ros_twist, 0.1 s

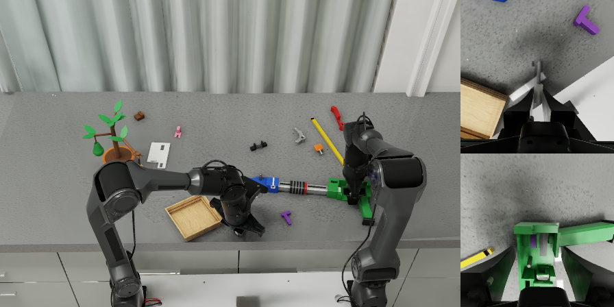R 266 -297 24, 2 -10 -100, -99 17 -3, 75. L 134 19 26, 15 -10 -98, -61 -79 -1, 13. Camera -653 64 1065, 71 -2 -70, -2 -100 0

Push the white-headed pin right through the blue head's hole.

right_twist: {linear: {x: 0.012, y: 0.132, z: 0.068}, angular: {x: 0.39, y: -0.08, z: 0.00}}
right_gripper: {position: 0.077}
left_twist: {linear: {x: 0.083, y: -0.134, z: 0.079}, angular: {x: -0.06, y: -0.23, z: 0.84}}
left_gripper: {position: 0.000}
